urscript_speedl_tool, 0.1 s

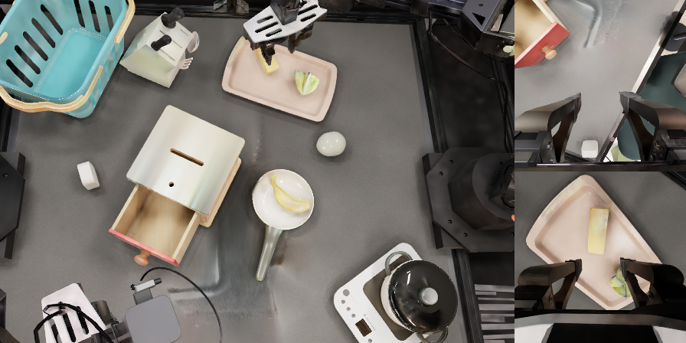R 112 707 469, 1 100 1, 87 -1 49, 45. L -123 595 -40, 16 98 9, 44 1 -90, 42. Camera 781, 9 95 30, 100 -10 0

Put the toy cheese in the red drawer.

speedl(in_tool([0.023, 0.000, 0.028, -0.01, -0.03, 0.13]), a=5) # right
rq_move(30) # right
speedl(in_tool([0.000, 0.000, 0.000, 0.00, 0.00, 0.00]), a=5) # left
rq_move(48) # left
